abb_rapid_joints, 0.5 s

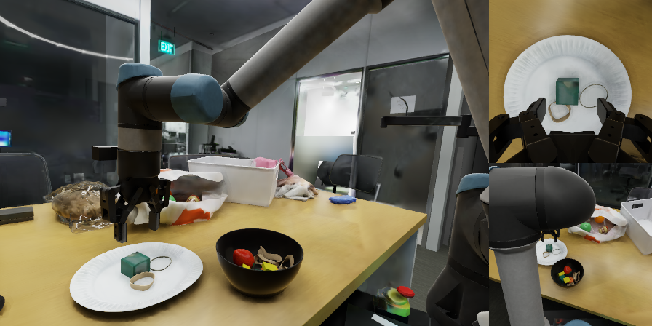R joints -167 -68 106 -128 -90 4, 523 262 90, 1 0 -100, 17 -99 0, 63. Camera 89 485 281, 62 -77 -11, -77 -63 6
MoveAbsJ [-166.7,-68.1,106.0,-128.5,-89.9,3.6], vmax, fine, tool0;
g_MoveTo 62.5;

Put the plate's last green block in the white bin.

MoveAbsJ [-165.8,-65.5,107.5,-132.1,-89.7,4.5], vmax, fine, tool0;
g_MoveTo 62.7;
